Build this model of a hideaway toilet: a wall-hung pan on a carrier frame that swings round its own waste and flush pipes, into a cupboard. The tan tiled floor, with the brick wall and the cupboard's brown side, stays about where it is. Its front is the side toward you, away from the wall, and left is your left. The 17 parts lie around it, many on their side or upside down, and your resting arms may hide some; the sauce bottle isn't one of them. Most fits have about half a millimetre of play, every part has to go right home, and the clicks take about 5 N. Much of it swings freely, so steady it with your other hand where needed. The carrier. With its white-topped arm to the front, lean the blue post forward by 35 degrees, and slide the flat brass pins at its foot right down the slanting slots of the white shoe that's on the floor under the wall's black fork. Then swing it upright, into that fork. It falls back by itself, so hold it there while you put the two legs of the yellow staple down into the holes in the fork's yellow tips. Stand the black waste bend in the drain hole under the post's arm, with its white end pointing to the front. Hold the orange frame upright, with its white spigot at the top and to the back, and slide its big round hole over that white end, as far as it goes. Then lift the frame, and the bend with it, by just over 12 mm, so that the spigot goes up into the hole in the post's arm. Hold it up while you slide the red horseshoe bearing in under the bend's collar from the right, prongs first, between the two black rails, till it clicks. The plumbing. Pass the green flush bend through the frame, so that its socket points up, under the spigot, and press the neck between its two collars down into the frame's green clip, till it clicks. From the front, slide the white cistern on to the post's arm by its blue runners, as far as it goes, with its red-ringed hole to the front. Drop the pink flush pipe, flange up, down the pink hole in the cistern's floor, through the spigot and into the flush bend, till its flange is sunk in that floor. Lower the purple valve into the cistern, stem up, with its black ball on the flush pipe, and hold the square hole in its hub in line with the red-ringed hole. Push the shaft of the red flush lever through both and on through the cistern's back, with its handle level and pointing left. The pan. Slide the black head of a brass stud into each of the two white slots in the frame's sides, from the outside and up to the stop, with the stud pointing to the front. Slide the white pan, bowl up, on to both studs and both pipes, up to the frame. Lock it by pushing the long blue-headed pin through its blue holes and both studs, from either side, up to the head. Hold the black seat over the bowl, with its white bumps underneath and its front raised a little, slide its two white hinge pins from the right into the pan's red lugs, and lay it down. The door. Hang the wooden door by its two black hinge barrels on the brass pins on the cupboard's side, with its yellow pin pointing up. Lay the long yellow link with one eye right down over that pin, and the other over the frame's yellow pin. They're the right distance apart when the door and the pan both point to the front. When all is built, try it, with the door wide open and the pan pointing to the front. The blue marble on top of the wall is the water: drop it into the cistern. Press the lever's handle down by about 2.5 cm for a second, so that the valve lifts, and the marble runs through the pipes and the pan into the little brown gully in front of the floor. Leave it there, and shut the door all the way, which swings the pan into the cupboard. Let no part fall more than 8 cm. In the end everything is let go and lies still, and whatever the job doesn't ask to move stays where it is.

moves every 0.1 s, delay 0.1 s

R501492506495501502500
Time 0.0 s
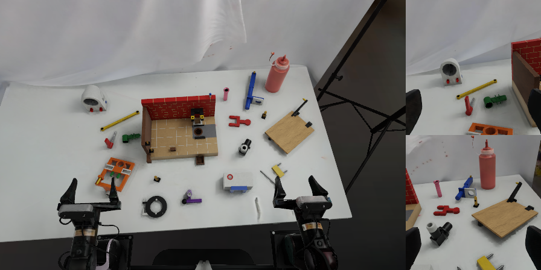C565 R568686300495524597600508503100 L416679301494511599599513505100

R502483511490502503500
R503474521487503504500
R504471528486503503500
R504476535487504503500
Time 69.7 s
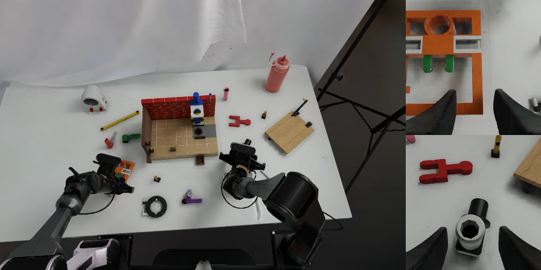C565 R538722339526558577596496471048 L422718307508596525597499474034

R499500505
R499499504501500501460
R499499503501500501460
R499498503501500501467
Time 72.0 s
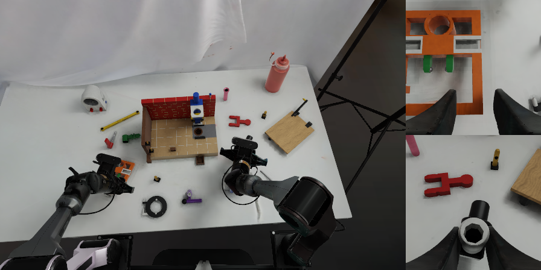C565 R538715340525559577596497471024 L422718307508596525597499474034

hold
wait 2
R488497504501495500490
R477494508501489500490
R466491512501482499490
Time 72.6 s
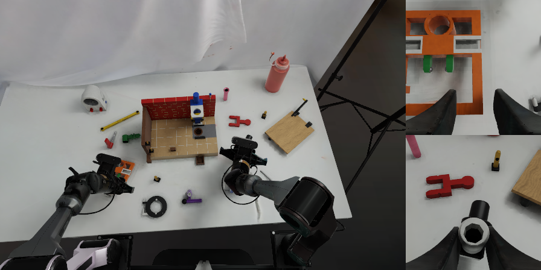C565 R537714341524558578596498472024 L422718307508596525597499474034

R458490513501478498490
R467492510501483498490
R466491508501482498490
R463489508502480497490
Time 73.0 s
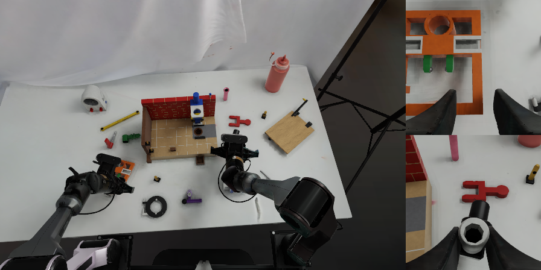C565 R527712345509557581600497491024 L422718307508596525597499474034

R470491506502484498490
R468489505502483497490
R464488505503480496490
R458485504504477495490
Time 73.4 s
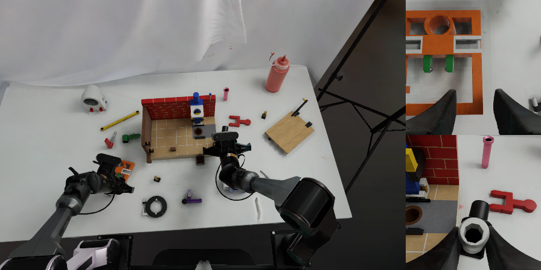C565 R517709347496556583599495509024 L422718307508596525597499474034

R456484502504475495490
R457483500504475494490
R458483498505476493490
R460484497505477492490
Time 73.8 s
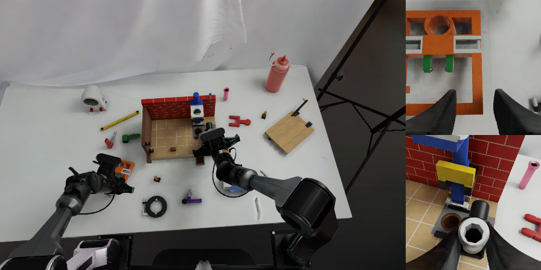C565 R504704348477553581593489534024 L422718307508596525597499474034

R462484495506477492490
R464484493506477491490
R465485492507477490490
R467485491507477490490
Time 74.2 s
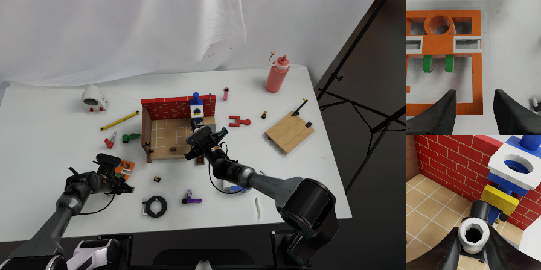C565 R492699347461551577581479555024 L422718307508596525597499474034

R469485490507478490490
R471486489508478489490
R473486489508479489490
R475487489508479488490
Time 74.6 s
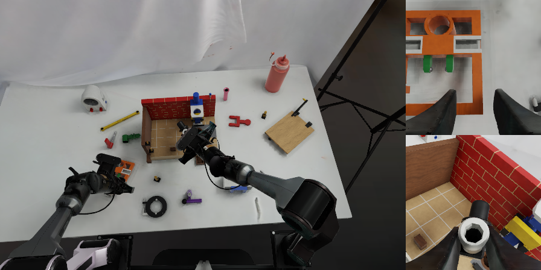C565 R483695345449550570563466570024 L422718307508596525597499474034

R477488488509480488490
R479489488509480487490
R481489488510480487490
R483489488510481487490
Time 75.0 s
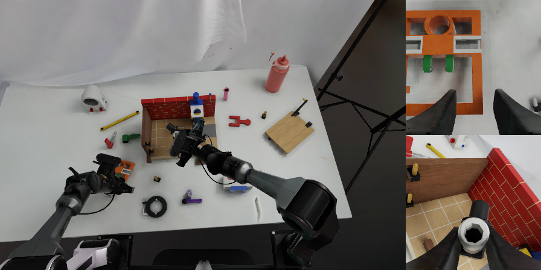C565 R476691342441551562540452578024 L422718307508596525597499474034

R485490488510482487490
R487491489510482486490
R489492490510483485490
R491492491511484485490
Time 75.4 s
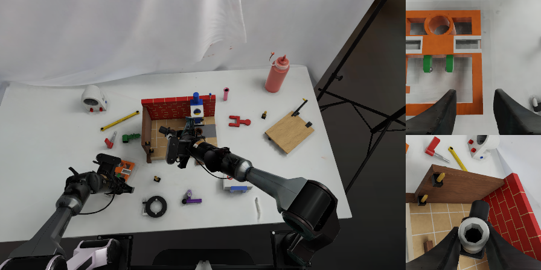C565 R471688339435554554515439578024 L422718307508596525597499474034

R493492492511485484490
R496492494511487484490
R497493494511487484490
R499493496511488485490
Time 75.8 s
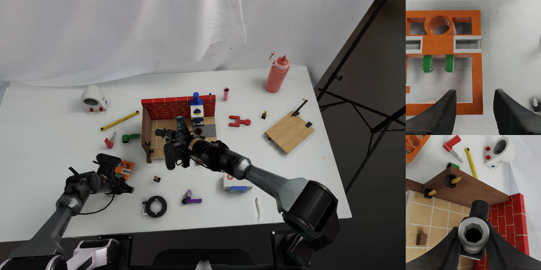C565 R470686337436558550489429569024 L422718307508596525597499474034

R501493497511488485490
R503492498512488484490
R504492499512488483490
R505492501512488483490
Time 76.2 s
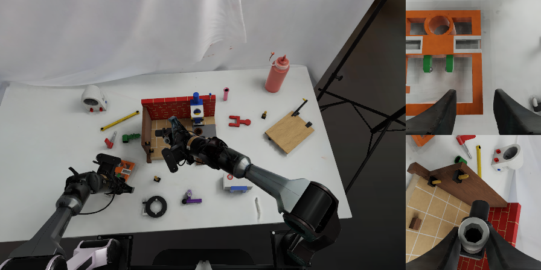C565 R470684337439563549468425557024 L422718307508596525597499474034

R507492502513489482490
R509491504513490482490
R511490505513491482490
R512489507513491482490
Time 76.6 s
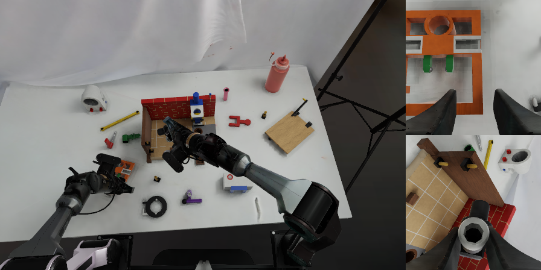C565 R472681338446567550446426541024 L422718307508596525597499474034

R513489508513492481490
R514499507511493480490
R514509505509494479490
R514522503507494477490
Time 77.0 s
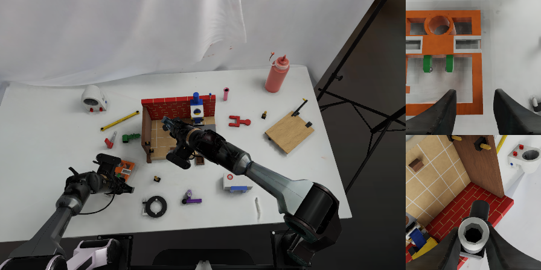C565 R476678340454570555429434525024 L422718307508596525597499474034

R514532503505494476490
R515538503504495475490
R516539503504495475490
R517538502504495475490
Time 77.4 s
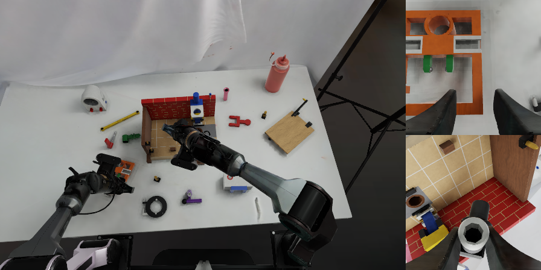C565 R480685342468575558414452515024 L422718307508596525597499474034

R519538502504495474490
R520536502504495474490
R521534503504495474490
R521531504505495474490
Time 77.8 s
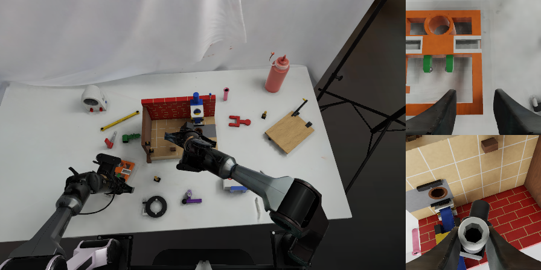C565 R485694343483577561404474506024 L422718307508596525597499474034

R521529504505495474490
R520526504506495474490
R520524504506495474490
R519522510506496476490
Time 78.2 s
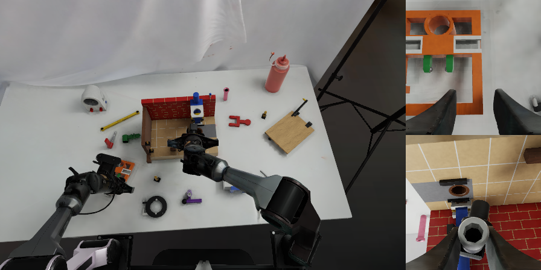C565 R489700344497575566400498498024 L422718307508596525597499474034

R516520513505497480490
R514517514504498484490
R510512511502499489490
R507509510502500493490
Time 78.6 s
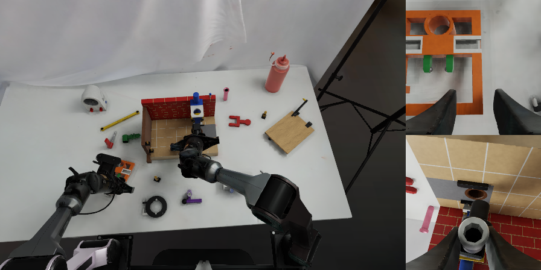C565 R492705347507571570402517493024 L423718307508596525597499474034

R506508510501501496490
R507509511501501497490
R506509511500501497490
R504510511
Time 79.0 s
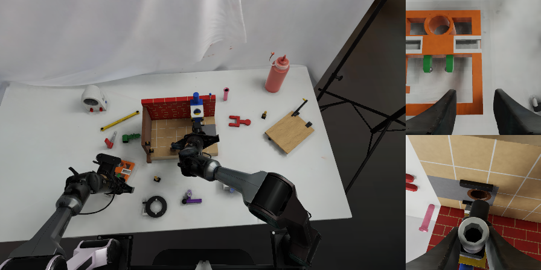C565 R493707350509570571402519493024 L423718307508596525597499474034

R503510510
R503509508
R503507506
R503505504
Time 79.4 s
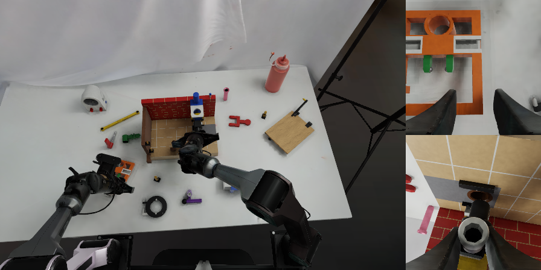C565 R493709352509570571402520493024 L423718307508596525597499474034

R504505503
R504505503
R504505503
R503504502
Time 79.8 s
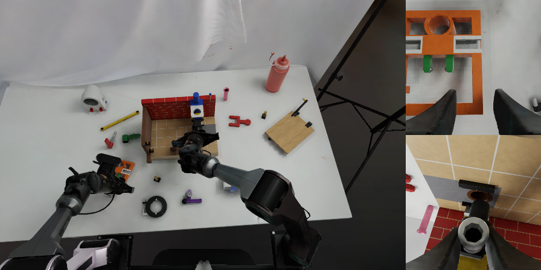C565 R493709352509570571402520493024 L423718307508596525597499474034

R502502501
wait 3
R501501500
R500501500
R500502501499501499490
R500502501
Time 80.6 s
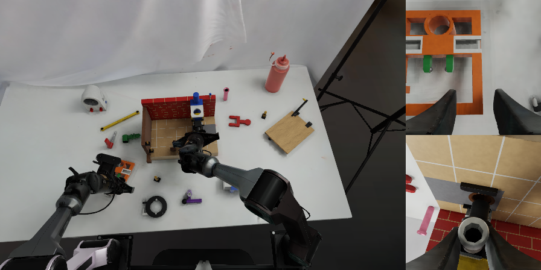C565 R493710353510570571403522493024 L423718307508596525597499474034

hold
hold
hold
hold
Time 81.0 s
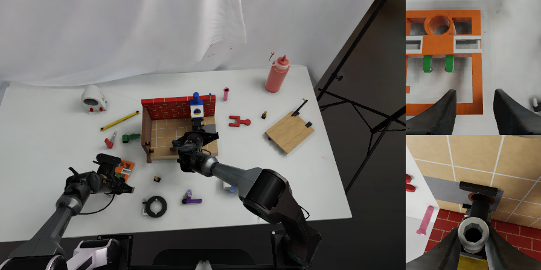C565 R493710353511570571403522493024 L423718307508596525597499474034

hold
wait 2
R499503500
R498505499
R498507499
